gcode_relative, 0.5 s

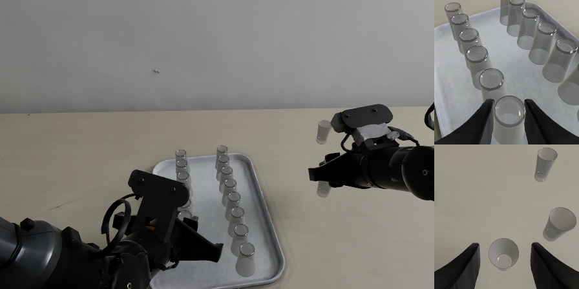R 401 -235 91, 74 12 -66, 16 -99 0, 44. L 308 40 59, 78 -25 -58, -33 -94 -4, 25. Camera 6 -21 462, 78 1 -63, 0 -100 -2

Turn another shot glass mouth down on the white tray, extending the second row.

T1 G91 G1 X9.1 Y3.7 Z-28.1 A-0.1 B0.1 C0.5 S39.3
T2 G91 G1 X2.9 Y1.8 Z-9.1 A-1.8 B-1.7 C0.3 S21.5
